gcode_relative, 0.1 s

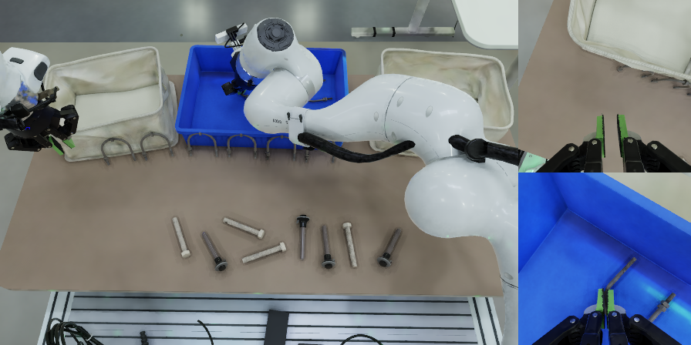R 727 84 22, 41 28 -87, 55 -84 -1, 5. L 438 412 188, 20 1 -98, 48 -87 9, 17. Camera -1 0 853, 49 3 -87, 2 -100 -2

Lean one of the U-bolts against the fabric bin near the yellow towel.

T1 G91 G1 X-0.6 Y-0.2 Z11.3 A-0.2 B-0.2 C0.1 S0.0
